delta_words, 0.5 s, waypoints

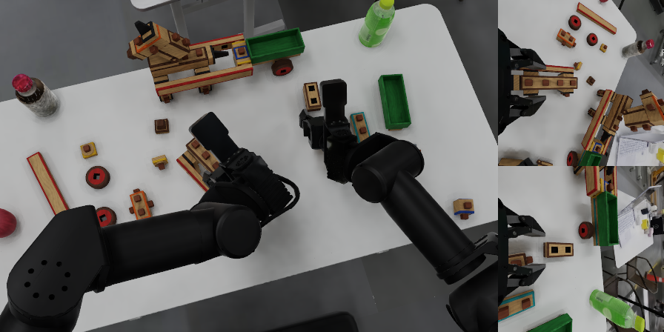R 157 992 409, -9 71 70, 99 0 13, 49. L -55 877 250, -35 86 38, 72 -1 69, 49. Camera 1045, 0 96 28, 100 0 0

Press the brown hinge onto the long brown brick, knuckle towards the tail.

R left 3 down 23 away 24 tipaway 0 open 1 L right 0 tipaway 0 open 1
